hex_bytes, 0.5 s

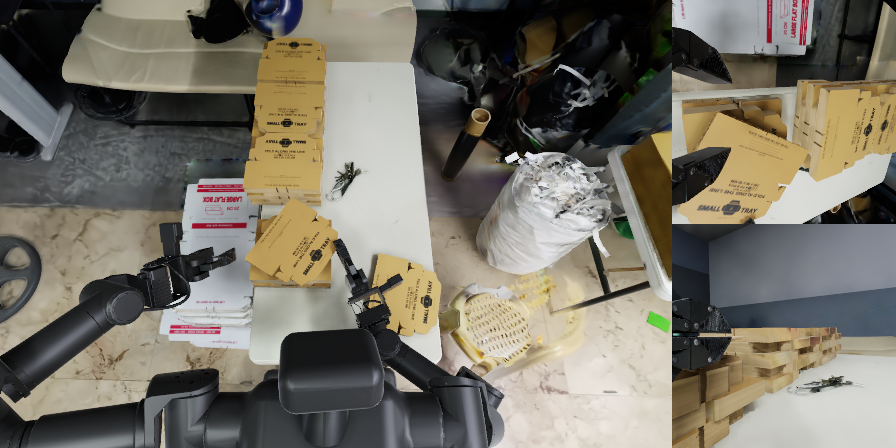R 15 1107 406, -40 4 92, 1 100 -4, 5. L -306 996 343, 34 75 57, 94 -32 -14, 71. Camera 1241, 1 92 39, 100 -1 0

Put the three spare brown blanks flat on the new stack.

80690980E800800800FFF8008008008008008005A2
